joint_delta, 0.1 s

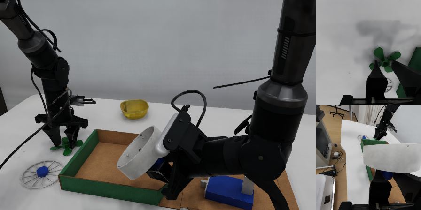R joints 40 118 -27 -22 -57 -19, 225 10 101, 35 78 -52, 93 -25 26, 34. L joints -1 126 -68 2 34 -3, 365 303 16, 0 0 -100, 1 -100 0, 42. Camera -167 -73 435, 88 18 -45, 20 -98 0

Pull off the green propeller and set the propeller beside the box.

R500500500500500500466 L499490501500508500501
